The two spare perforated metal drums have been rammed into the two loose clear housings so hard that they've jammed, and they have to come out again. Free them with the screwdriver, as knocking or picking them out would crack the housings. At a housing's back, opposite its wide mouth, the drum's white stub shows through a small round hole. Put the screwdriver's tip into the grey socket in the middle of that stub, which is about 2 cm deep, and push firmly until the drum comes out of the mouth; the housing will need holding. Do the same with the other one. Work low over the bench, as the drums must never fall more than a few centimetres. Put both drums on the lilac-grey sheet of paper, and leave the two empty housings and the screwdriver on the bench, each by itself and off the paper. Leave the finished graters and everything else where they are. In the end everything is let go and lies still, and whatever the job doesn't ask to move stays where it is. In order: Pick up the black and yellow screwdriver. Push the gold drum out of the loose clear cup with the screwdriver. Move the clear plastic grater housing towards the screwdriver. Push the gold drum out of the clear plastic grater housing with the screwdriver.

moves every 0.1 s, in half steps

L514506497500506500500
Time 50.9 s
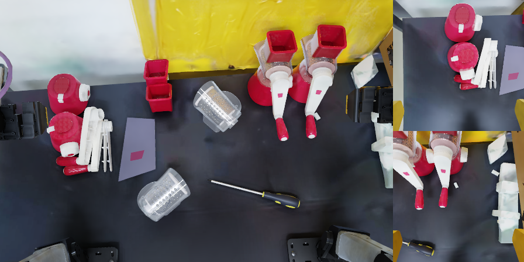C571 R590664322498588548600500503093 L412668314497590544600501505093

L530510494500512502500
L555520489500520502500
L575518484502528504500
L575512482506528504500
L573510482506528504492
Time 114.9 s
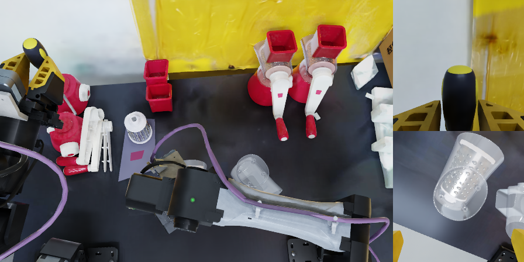C571 R498692280500598520583489555091 L443621321519486597598501481027

R502494500503436490500
R502494500503436490500
R502494500503436490500
R502494500503436490500
R502492500503436490500
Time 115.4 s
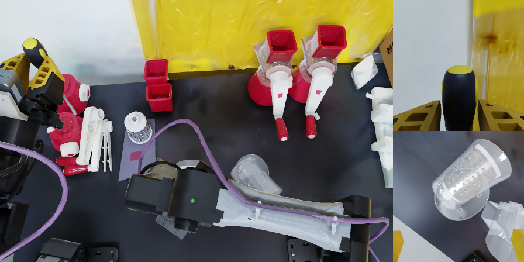C571 R497692280500598520559484579091 L443621321519486597598501481027

R502492500503436490500
R502492502503436490500
R502492502503436488500
R502492502503438488500
R502492500503438490500
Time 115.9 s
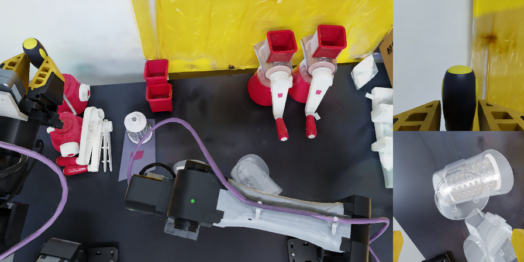C571 R497692280500598520524480595091 L443621321519486597598501481027

R500494500503436490500
R500494500503436490500
R500494500503436490500
R500494500503436490500
R500494500501436490500
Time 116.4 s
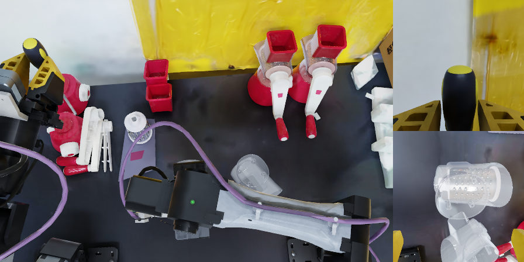C571 R497692279500598521489479597091 L443621321519486597598501481027

R500494500501436490500
R500494500501436490500
R500494500501438490500
R500494500501438490500
R500494500501436490500
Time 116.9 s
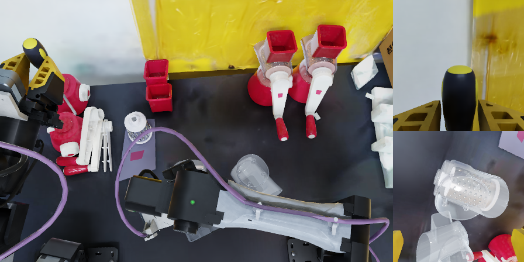C571 R497692279499598521459481589091 L443621321519486597598501481027

R500494500501436490500
R500494500501436490500
R500494500501436490500
R500492500501436490500
R500492500501436490500
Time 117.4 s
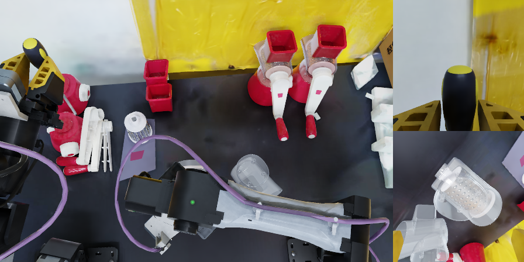C571 R497692279499598521429484569091 L443621321519486597598501481027

R500492498501436490500
R500492498501438490500
R500492498501438490500
R502492498501436490500
R500492498501436490500
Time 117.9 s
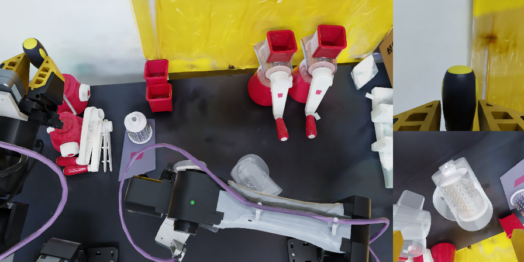C571 R497692278499598521408491538091 L443621321519486597598501481027

R500492498501436490500
R500494498501436490500
R500496498501438490500
R500512502500448494500
R500522504500460496500
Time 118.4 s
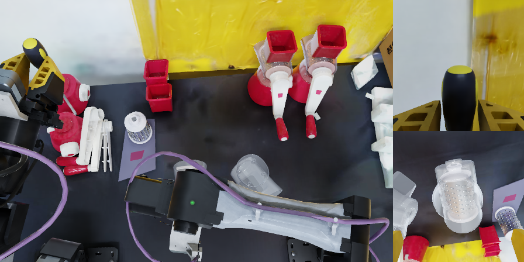C571 R497693278499598521400498508091 L443621321519486597598501481027

R500532506500470498500
R498526508500478502500
R496518508500484506500
R496514508500488508500
R498512508500492508500
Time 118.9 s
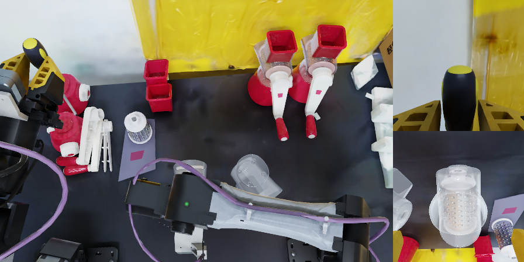C571 R497699278501598521400502497091 L443621321519486597598501481027

R498512508500494508500
R499510510501496510500
R501506510499496510500
R501500510500496508500
R500490508501498510500
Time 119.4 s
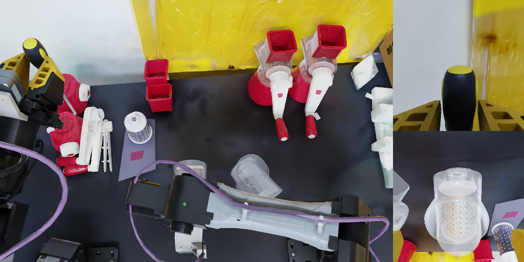C571 R497703278501598521400502496091 L443621321519486597598501481027

R502488508499498510500
R502490506499498510500
R504490506500498508500
R504490504500498508500
R500494502
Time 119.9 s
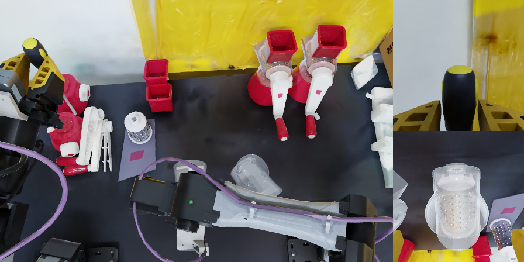C571 R497701279498598521400498496091 L443621321519486597598501481027

hold
R498504498
R500504498
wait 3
R500508500
R500516500
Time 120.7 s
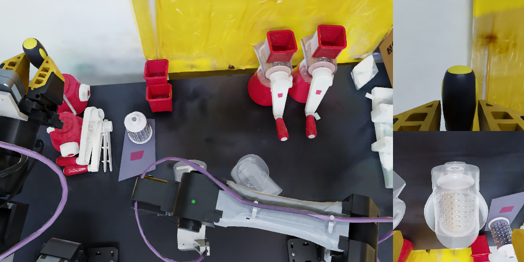C571 R497701280497598522400498495091 L443621321519486597598501481027

R500532504
R498544506500500500500
R495552510
R491554510502498502500
R487552511
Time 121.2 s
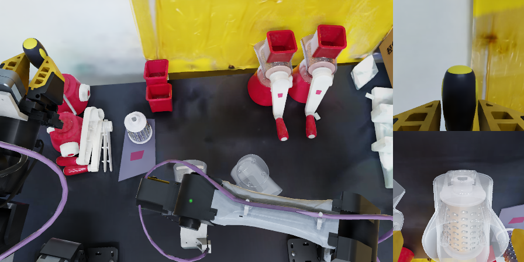C571 R499711281499598521400500495091 L443621321519486597598501481027

R485548511
R485540511
R487536509
R490534507504500500500
R494534508
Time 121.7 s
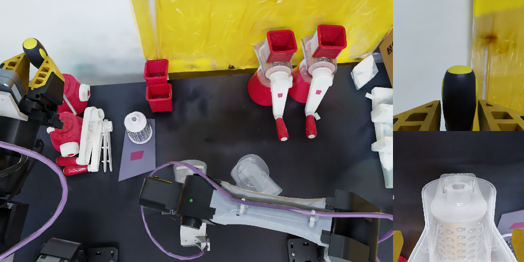C571 R498716282497598522400498495091 L443621321519486597598501481027

R496534506
R496534506
R496534506
R498536508
R498534506
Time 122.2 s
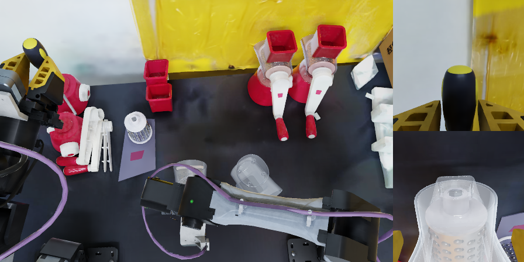C571 R497720282495597522400496495091 L443621321519486597598501481027

R500530506500500494500
R500526504500500494500
R500522504500500494500
R502522502500500492500
R502522502500500492500
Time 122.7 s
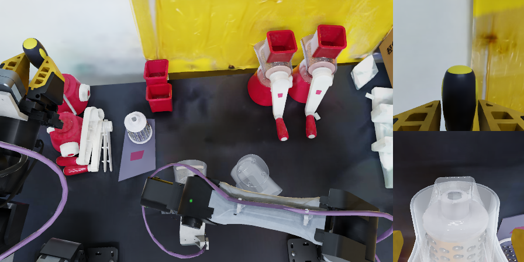C571 R497721283496597522400497495092 L443621321519486597598501481027

R502518502500500494500
R500510502
hold
hold
hold
hold
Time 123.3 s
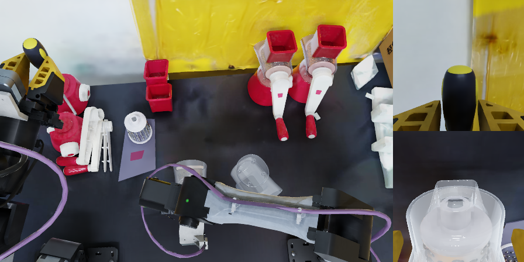C571 R497723283497598522400498495091 L443621321519486597598501481027

R502500502502500498460
R500500500500500500460
R500498500500500500460
R500498500500500500460
R500498500500500500460
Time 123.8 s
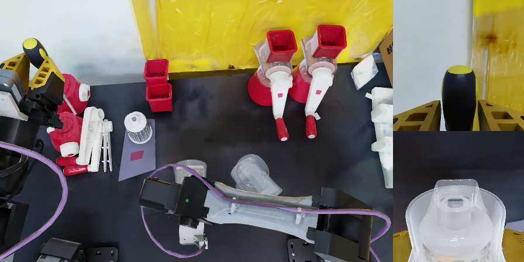C571 R497723283498597522400499495073 L443621321519486597598501481027

R500498500500500500460
R500482500 L502500498
R500466500
R496442500498504504490 L504502496
R490416501495508510490 L506504492500502500490
R476418505491516523490 L509504490
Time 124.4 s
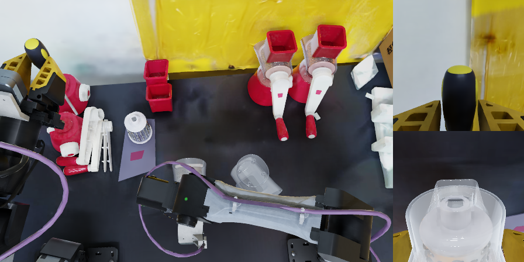C571 R496719284497597522400498496073 L444621321520486597598501480027

R470432504486524531490 L509506488500504502490
R470446502482532539490 L509508486
R458446502479536549490 L507510486
R444440503481536559490 L511512485500504502490
R438438504480538563490 L509512486
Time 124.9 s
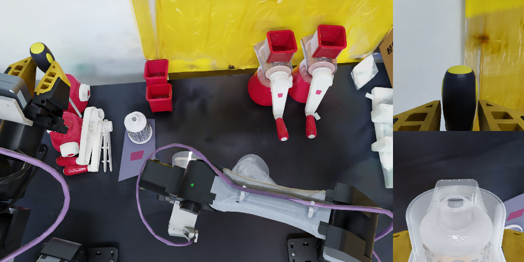C571 R493715286486598515402484514073 L446621319523485596597501477027

R438442504480538565490 L509512488500502502490
R436444504480536565490 L509510488500502502490
R434442506480536567490 L507510488500502504490
R429434508482536569490 L505510486
R425430510482536571490 L507512486500502504490
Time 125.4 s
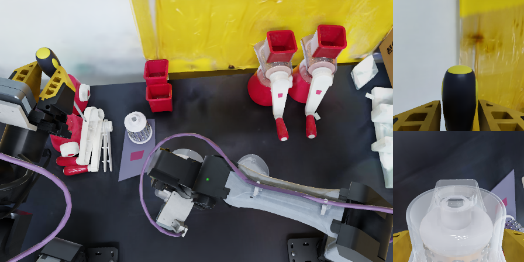C571 R487715288466593511414464536073 L448622317526485595597501474027

R423426512482536571490 L507514486
R423422514480536573490 L507514488498502504490
R423420516480538573490 L507514488
R423418516480538575490 L507514488498502504490
R423414516482538575490 L507518488
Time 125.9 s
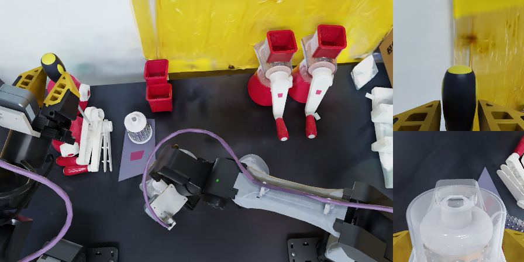C571 R481716290449585511433452557073 L450622315528484595596501472027

R423410516480538575490 L507520490498502506490
R423406520480538575490 L509520490498502506490
R423402520479538577490 L509518490498502506490
R425402520479538577490 L509516488
R427404520480538575490 L507516488498502504490
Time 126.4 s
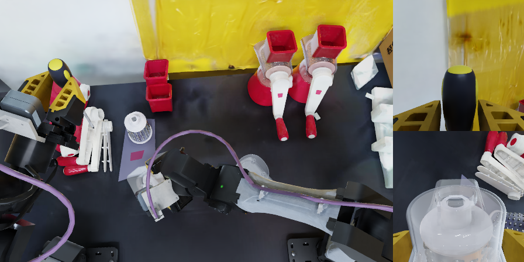C571 R475716292433572517464449578073 L452623313531484594595502469027

R427406520480538575490 L507518488
R427408522480540573490 L507518490498502504490
R430416524480542571490 L507518490498502506490
R431422522480542569490 L507518490498502506490
R435426518480540569490 L509518488498502506490
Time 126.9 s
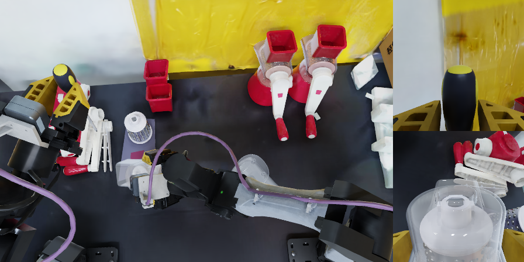C571 R469715296423558526497456590073 L454624311534484593594503466027

R437422518482540571490 L509518488498502506490
R439414522484540573490 L507520490
R441406523485540577490 L506520492498500506490
R443400523487540579490 L506520492498502506490
R449394521489538582490 L506518492
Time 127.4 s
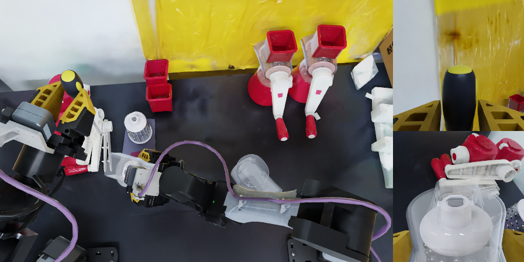C571 R463715299420544540528468591073 L456625310536484592593503464027

R453390519491538584490 L507518490
R461384520495536588490 L509518488498502504490
R469380518497534590490 L507518490
R477378515497530588490 L505516490498500504490
R485376511499526586490 L505516490498502506490
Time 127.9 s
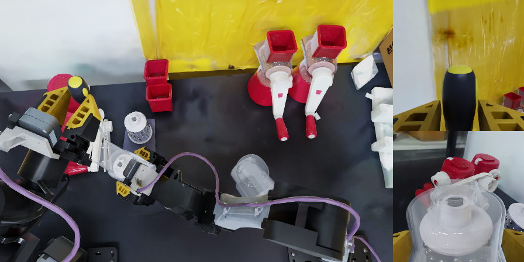C571 R459712302420524555552483583073 L458626308539484591592503461027

R490386507502520576490 L513520485500504506490
R494402506502514566490 L521526479500508506490
R498428504503508554490 L530544474500510508490
R500446502503504546490 L528554472500510506490
R498456500504500540490 L513560481502504506490
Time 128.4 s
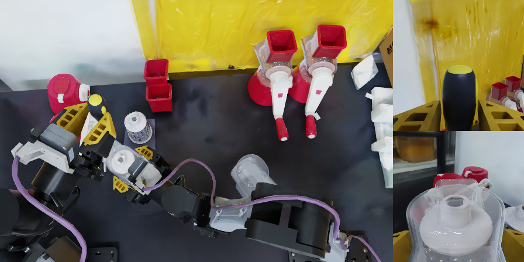C571 R459711303422512561561491579073 L464632304546487588589505454027

R498454500504500538490 L501550490
R496444500504500538490 L492536498508496498490
R494432498504498538490 L490514497508496496490
R494432498504498538490 L492508500508496496490
R494434498504498536490 L492504498508498496490
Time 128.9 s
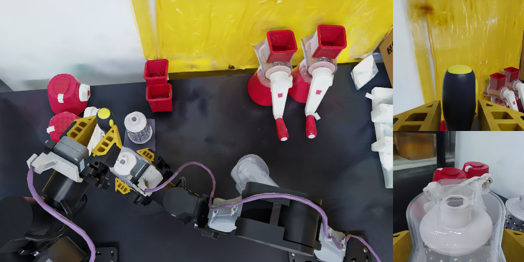C571 R459716303422511561561492579073 L464642302548489587588506453027

R494440498504498536490 L492506498508498496490
R496442498504498534490 L492508498508498496490
R496440498504498534490 L492506500508498496490
R496438500504498534490 L492506500508498496490
R496436500504498534490 L492506500508498496490
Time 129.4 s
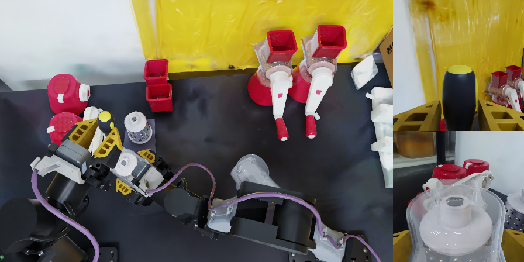C571 R459718303422511561561492579073 L464646303547488588588506454027

R494434500504498534490 L494500498508498496490
R494432500504498534490 L496494496506500498490
R494430500504498534490 L496488496506500498490
R494430500504498534490 L496488496506500498490
R494430500504498534490 L496488496506500498490
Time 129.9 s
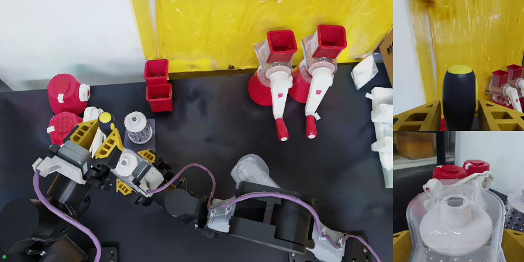C571 R459718303422509561561494579073 L464647303547488588589506454027

R496432500504498532490 L496488496506500498490
R496440500504498528490 L496488496506500498490
R498450500505498522490 L498490498506500498490
R498460500503500516490 L498496498
R498470500503500512490
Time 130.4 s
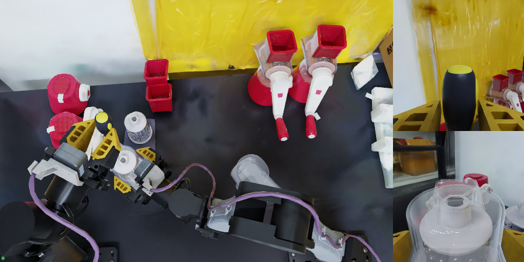C571 R459712303421501561561499579073 L463645302546485587589506454027

R498480500502500508490 L502504500
R498484500 L502506500
R498492500 L502504502
R498494500 L502504502
R498496500 L502504500
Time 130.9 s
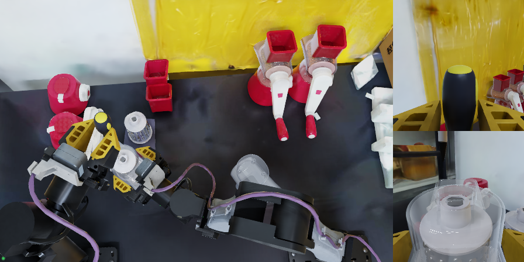C571 R459711303421498561561501579073 L463645302546485588589507455027

R498496500 L504504500
R498496500 L504502500
R498496500
R498496500
R498496500
R498496500
R498496500
R498496500
R498496500 L502504500
R498496500 L502508500
R498496500 L502516500500500498490
R498496500 L504524498502500498490
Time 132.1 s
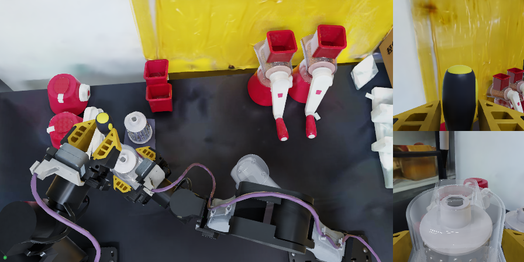C571 R459711303421498561561501579073 L463647303546485587589507454027

R498496500 L502524496
L498516494506498494490
L490506495506496494490
L488506499506496494490
L484508503506494494490
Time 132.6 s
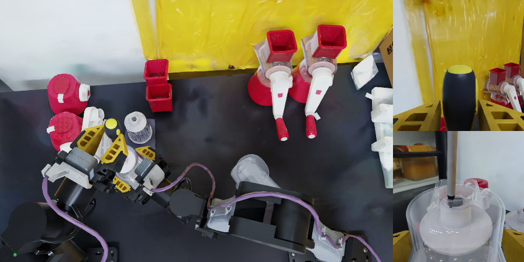C571 R459711304421498561561501579073 L465653302548486586588507452027

L484514503506496494490
R500500502 L486518503504496496490
R502504504 L492518502504498496490
R504516508 L498518502504500494490
R505524512 L498520506504500494490
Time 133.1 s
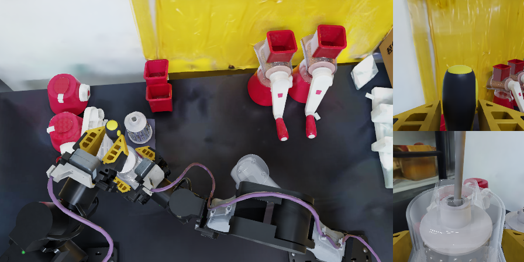C571 R459711304421498561561501579073 L464659304547485587588507454027

R507532516500500498490 L498522508504500494490
R507540518 L495524510504498494490
R505540512 L497536510
R502540506 L498542508
R502530502 L498536506
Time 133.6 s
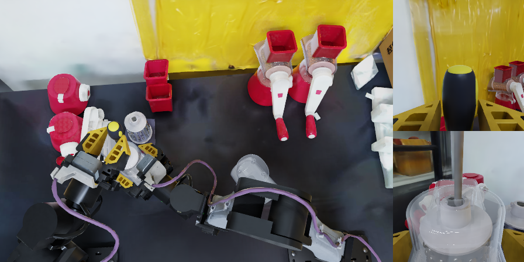C571 R460714307422501563563499578073 L464663305546481587589507454027

R500520500 L498534506
R500514498 L498534506
R500514498504498504490 L498538506
R498514498504498504490 L498544506492500502490
R500512498504498506490 L498548506490500503490
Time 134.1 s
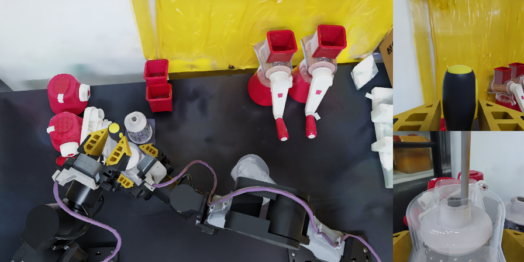C571 R460715307422502563563499578073 L464664305546478586589506454027

R498506498504498506490 L498546506490498503490
R500494500504498508490 L496534504492498502490
R500486500504500508490 L496524504494498500490
R500484502504500506490 L496522504494498500490
R500486500 L496524504492498502490
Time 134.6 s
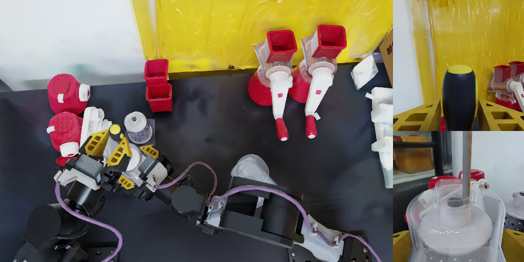C571 R460717306422500562562500578073 L464666305546477586589506454027

R498492500 L498530506490498503490
R498494500 L498532506490498503490
R498496500 L498532506490498503490
R502510500 L498520504492498502490
R504528498497500488490 L498498500
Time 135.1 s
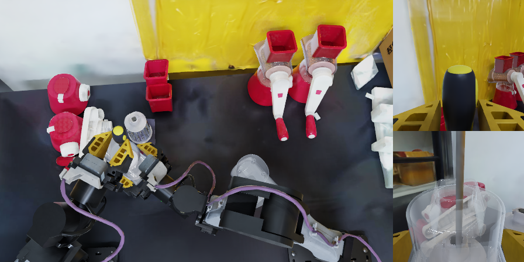C571 R459712307422493562562502579073 L464672306546483587589507454027

R504532498495500486490 L496488500
R504532498495500486490 L496486500
R504532498495500486490 L496486500
R504528498497500488490 L498486500
R506522498497500490490 L498488500
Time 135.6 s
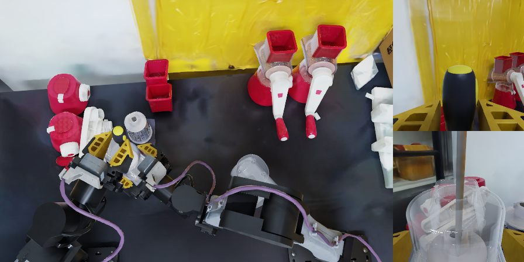C571 R459714307421496562562501579073 L464672306546484587589506454027

R506514498498500494490 L498488498
R504508498 L498488498
L498488498
R500494500 L500488500
R500494500 L500490500
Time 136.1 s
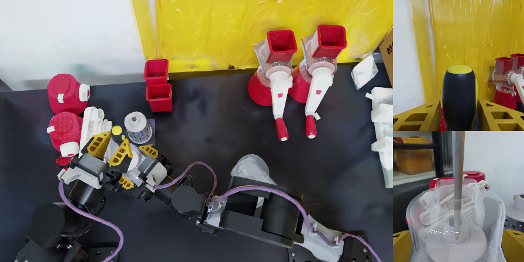C571 R460717306421500562562500579073 L464671306546483587589506454027

R500494500 L500494500
R500494500
R500494500
R500494500
R500494500
R500494500
R500494500
R500486500 L500486500
R500476500 L500472500
R500452500 L500438500
